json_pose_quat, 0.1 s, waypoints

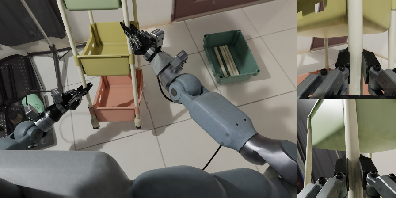R 562 -91 571, 68 68 28, 73 -62 -27, 14. L 466 74 339, 65 -75 12, -74 -60 30, 14. Camera -3 -205 1116, 46 4 -89, 2 -100 -4
{"right": {"position": [0.562, -0.091, 0.571], "rotation": [0.408, -0.581, -0.149, -0.688], "gripper": 0.014}, "left": {"position": [0.466, 0.074, 0.339], "rotation": [0.409, 0.638, -0.179, 0.627], "gripper": 0.014}}

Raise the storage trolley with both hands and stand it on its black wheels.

{"right": {"position": [0.515, -0.091, 0.559], "rotation": [0.410, -0.583, -0.150, -0.685], "gripper": 0.000}, "left": {"position": [0.440, 0.072, 0.322], "rotation": [0.390, 0.634, -0.213, 0.633], "gripper": 0.000}}
